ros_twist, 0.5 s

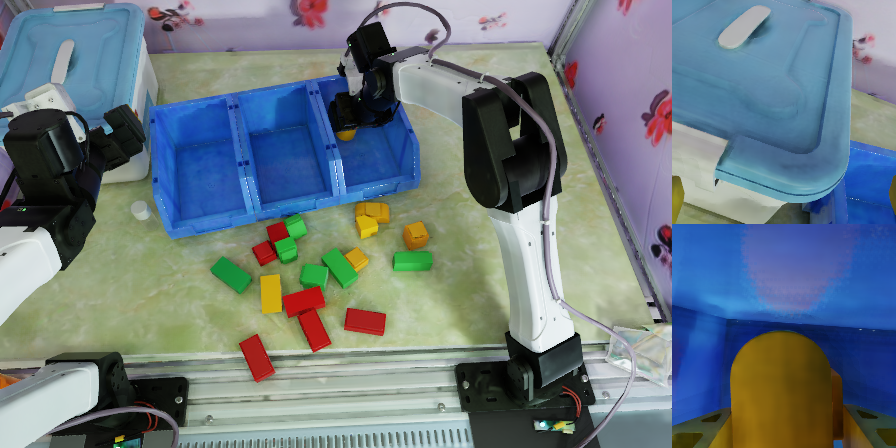R 510 -69 39, 40 30 -87, 30 -93 -19, 42. L 368 334 198, 92 22 -33, 30 -93 22, 93. Camera -106 -15 707, 50 -2 -87, -5 -100 0

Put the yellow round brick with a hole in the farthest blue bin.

right_twist: {linear: {x: 0.001, y: 0.001, z: -0.001}, angular: {x: 0.00, y: -0.01, z: 0.01}}
right_gripper: {position: 0.000}
left_twist: {linear: {x: 0.000, y: 0.000, z: 0.000}, angular: {x: 0.00, y: 0.00, z: 0.00}}
left_gripper: {position: 0.093}
